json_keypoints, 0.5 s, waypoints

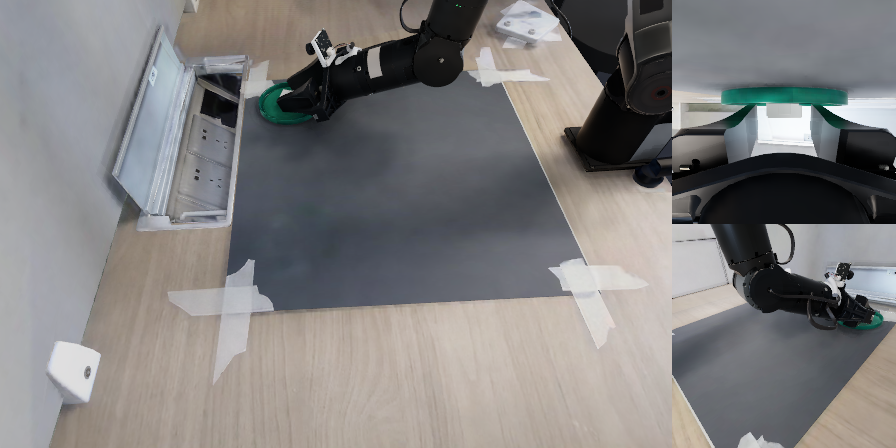R 413 -135 23, 86 -28 -42, 31 95 -1, 41. Camera 377 412 430, -2 -60 -80, -100 7 -2
{"arm": {"points": [309.6, -101.5, 73.5, 403.5, -164.6, 23.3, 422.5, -106.2, 22.8]}}

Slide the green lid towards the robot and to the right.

{"arm": {"points": [328.0, -107.0, 120.8, 405.1, -165.1, 42.9, 424.2, -105.8, 42.6]}}
